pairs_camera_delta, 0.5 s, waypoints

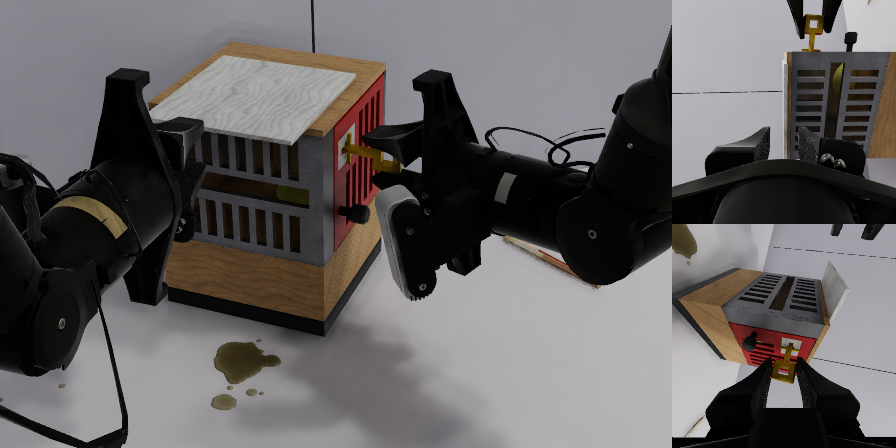R 38 -52 797, -65 -26 72, -21 -85 -49, 30. L -107 -53 713, 32 -46 83, -1 87 49, 26. Camera 509, 0 -86 -50

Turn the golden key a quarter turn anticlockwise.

R: position x=+35 y=-5 z=+5 rotation rx=-3.3 ry=-3.1 rz=+0.5 grip=-3 | L: position x=+0 y=+0 z=+0 grip=+1
